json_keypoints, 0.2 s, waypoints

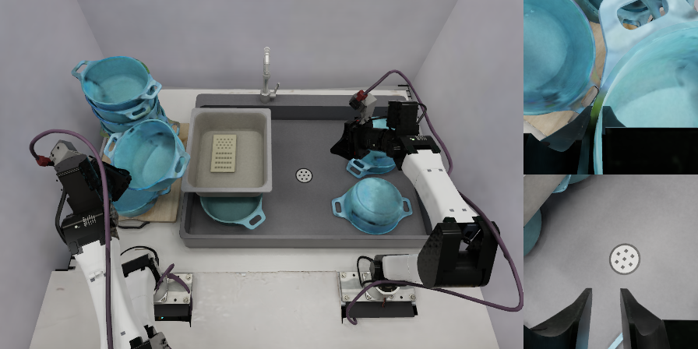R 327 -196 217, 52 66 -53, 65 -72 -26, 22. L 221 356 261, 82 23 -53, 53 -64 55, 9. Camera -190 30 975, 50 -2 -87, -1 -100 2
{"right": {"points": [264.5, -275.8, 280.5, 313.6, -180.9, 222.0, 341.1, -211.3, 211.1]}, "left": {"points": [123.1, 329.3, 324.6, 229.1, 347.2, 269.3, 213.7, 365.8, 253.5]}}

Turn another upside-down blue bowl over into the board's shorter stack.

{"right": {"points": [288.1, -295.0, 252.1, 328.1, -217.5, 167.0, 355.3, -249.1, 161.4]}, "left": {"points": [127.1, 384.5, 299.7, 226.2, 409.2, 235.9, 215.2, 423.7, 227.5]}}
